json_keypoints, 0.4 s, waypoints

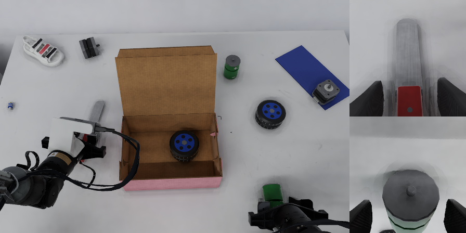R 172 -200 35, 58 1 -82, -3 100 -1, 56. L 344 234 23, 81 -15 -57, -17 -98 1, 43. Camera 5 1 706, 49 2 -87, 1 -100 -2
{"right": {"points": [103.3, -201.0, 133.2, 173.5, -238.2, 35.5, 171.4, -161.8, 34.9]}, "left": {"points": [246.7, 251.6, 91.5, 338.4, 202.9, 23.6, 349.3, 264.6, 23.0]}}

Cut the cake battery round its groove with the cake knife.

{"right": {"points": [107.6, -201.7, 121.5, 176.9, -238.3, 22.8, 176.0, -161.6, 23.6]}, "left": {"points": [253.8, 251.3, 82.3, 346.6, 203.3, 15.6, 357.1, 264.2, 15.0]}}
